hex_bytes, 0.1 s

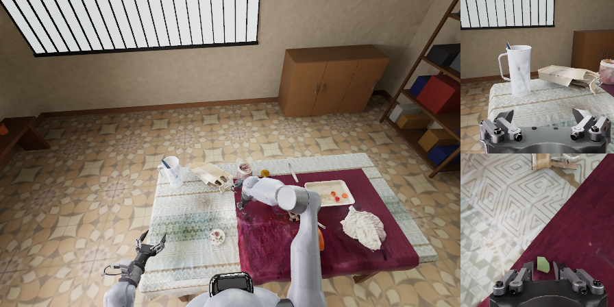R 43 1179 653, -15 98 15, 71 0 71, 31. L -371 995 426, 16 30 94, 99 -2 -16, 90. Camera 1193, -2 73 68, 100 2 0

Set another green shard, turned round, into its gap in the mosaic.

7FE7FC7FD800800800D23800800800800800800000
